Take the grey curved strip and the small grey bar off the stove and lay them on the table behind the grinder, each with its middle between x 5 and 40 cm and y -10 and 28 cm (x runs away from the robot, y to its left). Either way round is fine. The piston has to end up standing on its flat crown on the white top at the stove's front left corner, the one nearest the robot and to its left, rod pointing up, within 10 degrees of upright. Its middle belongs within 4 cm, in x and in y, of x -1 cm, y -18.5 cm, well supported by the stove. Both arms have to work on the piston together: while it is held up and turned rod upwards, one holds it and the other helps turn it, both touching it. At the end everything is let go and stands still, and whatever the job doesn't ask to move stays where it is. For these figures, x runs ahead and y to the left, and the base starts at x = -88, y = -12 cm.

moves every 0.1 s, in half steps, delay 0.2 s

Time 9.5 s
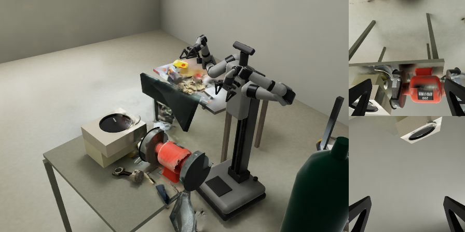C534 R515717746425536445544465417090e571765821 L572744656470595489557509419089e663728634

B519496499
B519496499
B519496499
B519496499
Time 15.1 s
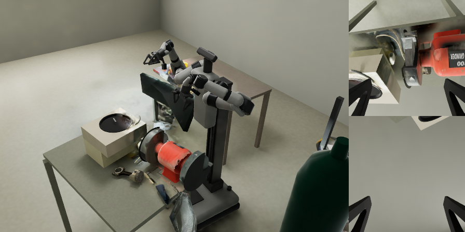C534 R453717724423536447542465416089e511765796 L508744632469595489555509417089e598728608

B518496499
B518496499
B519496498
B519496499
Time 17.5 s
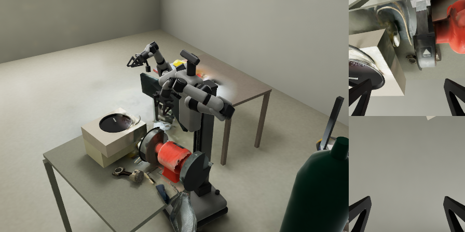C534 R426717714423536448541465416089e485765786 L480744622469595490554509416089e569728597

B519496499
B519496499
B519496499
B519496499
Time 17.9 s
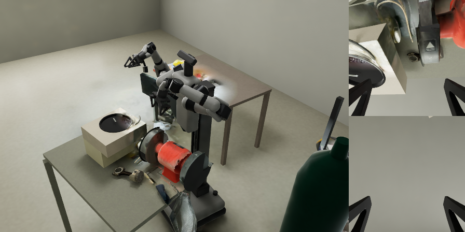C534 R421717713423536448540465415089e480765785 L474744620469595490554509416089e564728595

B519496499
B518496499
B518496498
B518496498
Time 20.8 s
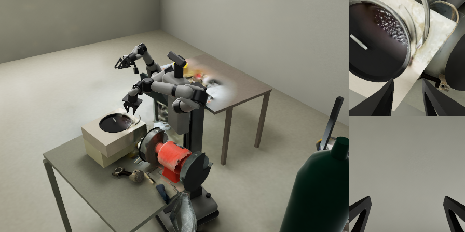C534 R407717708422536449540465415089e466765780 L435751627482598510595520475035e531703593

L456512521517466494500
L455512523517468494500
L454512525517468494500e446492513
L456514526517468494500e447498512
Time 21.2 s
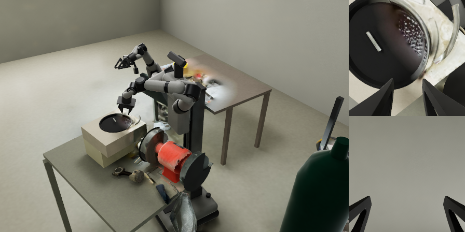C534 R407717708422536449540465415089e466765780 L428754630484597517599517498035e522699596

L456516526517468494500
L457516524517468494500
L459512523515470494500
L466510520512476495500
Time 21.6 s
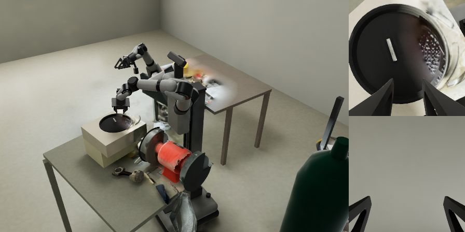C534 R407717708422536449540465415089e466765780 L418757635483595527596510526035e511697599

L471508518511480497500
L482504511507490499500
L486502508504492500500
L485500510505490498500
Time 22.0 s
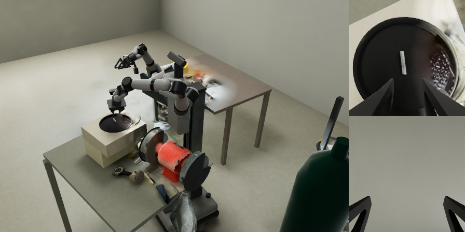C534 R407717708422536449540465415089e466765780 L413759638482593531592505539035e505697601

L485502510505490498500
L486502508504490500500e486516497
L486502508504490500500e487518495
L486502508505492498500
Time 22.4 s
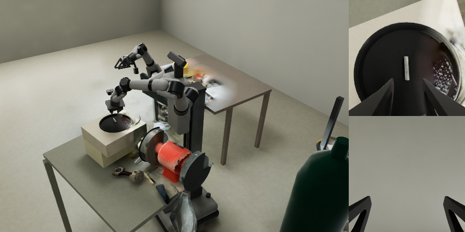C534 R407717708422536449540465415089e466765780 L410759639481593533589503546035e502698602

L489504508505492498500
L492500507503494499500
L495498504
L498496503
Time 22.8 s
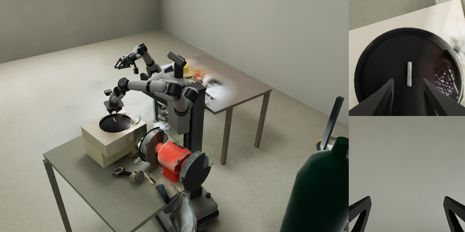C534 R407717708422536449540465415089e466765780 L408760640480592534587500550035e500700602

L499494502
L499494502
L499496502
hold
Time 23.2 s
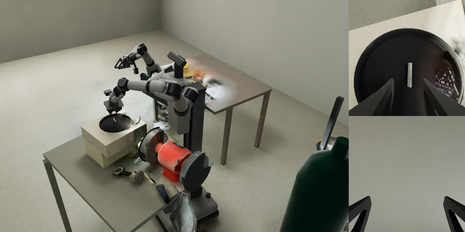C534 R407717708422536449540465415089e466765780 L408760640480592534586500550035e500700602

hold
hold
L500502500
L501508498500502500500
L503512499
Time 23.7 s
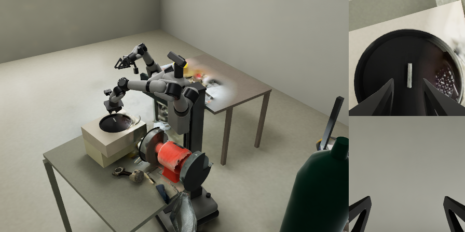C534 R407717708422536449540465415089e466765780 L408760640480592534586500551035e500701602

L504514497
L502514497499502502500
L500514496
L500510496
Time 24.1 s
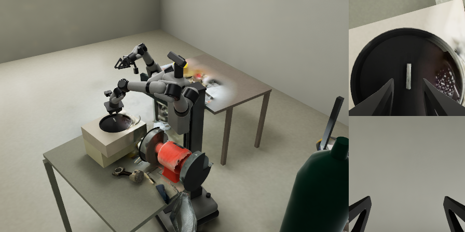C534 R407717708422536449540465415089e466765780 L408762640480592535586500550035e500702602

L502510497500504500500e500514491
L500510496e501516489
L504514497
L503510495
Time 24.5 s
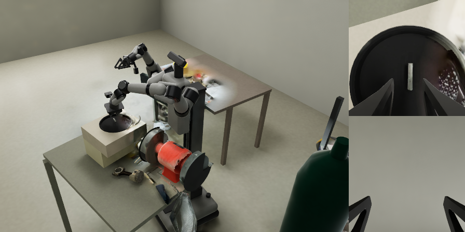C534 R407717708422536449540465415089e466765780 L408765640480592534587501549035e500703601

L502510497500502500500
L504512497
L504510497
L502510497499504502500
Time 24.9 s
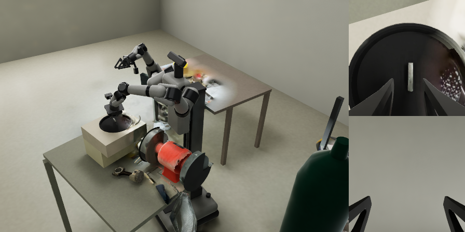C534 R407717708422536449540465415089e466765780 L408767639480591535587500549035e500705600

L500510496
L502514497
L500514496
L499516497
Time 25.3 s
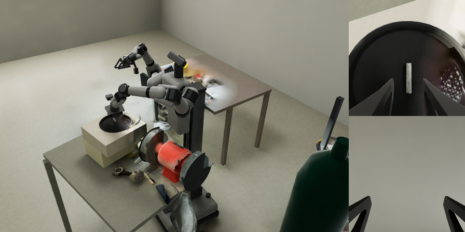C534 R407717708422536449540465415089e466765780 L409768640480591536588500548035e500706599

L501516498
L501516498
L502512497
L500512496
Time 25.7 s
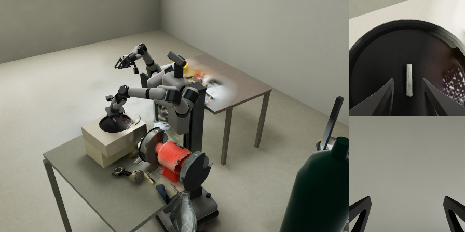C534 R407717708422536449540465415089e466765780 L409771640480591536588500548035e500708598

L500514496
L500518496
L502514497
L502514497
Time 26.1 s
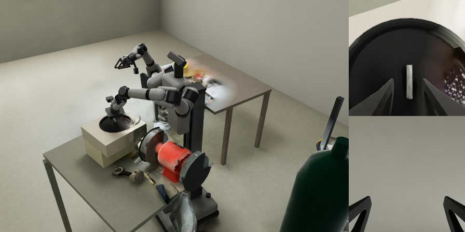C534 R407717708422536449540465415089e466765780 L408772640480591536588501548035e499708598

L502516497
L500518496
L500500500500500500500
hold
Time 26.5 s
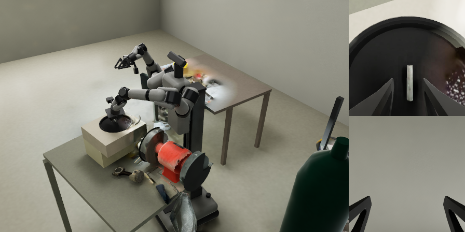C534 R407717708422536449540465415089e466765780 L408773640479591536588501548035e499709598

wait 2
L500502500500500500465
L499502497500500500465
L501502498500500500479
L503502499500500500494
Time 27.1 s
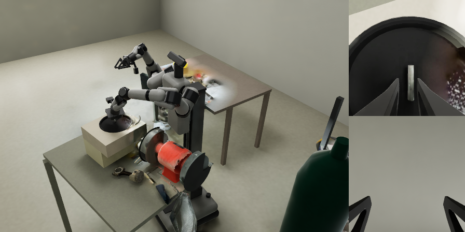C534 R407717708422536449540465415089e466765780 L408773640479591536588502548006e499709598

L503502499500500500494
L503502499500500500494
L500456500
L500412500
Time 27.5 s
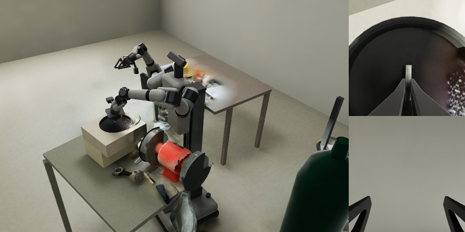C534 R407717708422536449540465415089e466765780 L408773639479591536588502548006e500708598

L497420501
L494454499
L503490504
L504494505
